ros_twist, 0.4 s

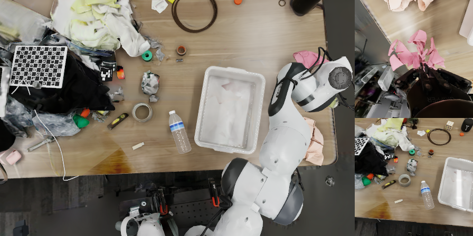R 653 -510 169, 26 -21 -94, 39 92 -9, 9. Camera 404 61 1352, 10 -1 -100, -9 -100 0

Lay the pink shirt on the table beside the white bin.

twist: {linear: {x: 0.000, y: -0.015, z: -0.123}, angular: {x: 0.00, y: 0.00, z: 0.00}}
gripper: {position: 0.000}
